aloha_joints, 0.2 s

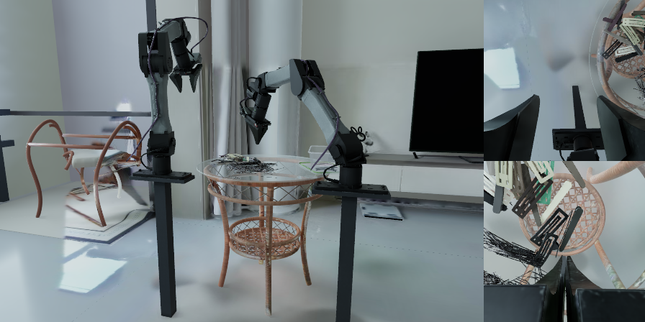R joints 45 134 127 -60 -5 -8, 358 64 90, 21 33 -92, 81 -59 -3, 0. L joints 10 86 110 -82 6 10, 295 350 308, 54 -1 -84, -3 -100 -1, 59. Camera -959 -281 252, 94 29 -18, 30 -95 0
[0.177, 1.493, 1.918, -1.437, 0.103, 0.182, 0.68, 0.787, 2.347, 2.214, -1.044, -0.091, -0.133, 0.00]

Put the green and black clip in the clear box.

[0.177, 1.493, 1.918, -1.437, 0.103, 0.182, 0.70, 0.847, 2.436, 2.343, -1.004, 0.011, 0.032, 0.00]
